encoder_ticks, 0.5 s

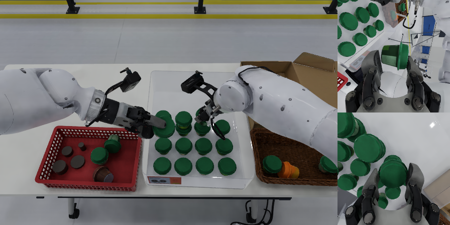R joints 0 -74 -16 -51 3 -8 47, 609 -83 114, 31 29 -91, 70 -72 0, 60. L joints -29 -64 61 -76 -92 -36 -49, 473 58 256, -3 -88 -48, -24 -46 86, 52. Camera 153 18 773, 57 2 -82, 1 -100 -2
2053,1211,1860,1468,2081,1955,2586,60,1716,1317,2738,1188,998,1644,1495,52

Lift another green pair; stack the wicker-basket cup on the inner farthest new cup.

2030,1194,1854,1501,2073,1946,2568,49,1787,1305,2690,1267,931,1643,1405,42
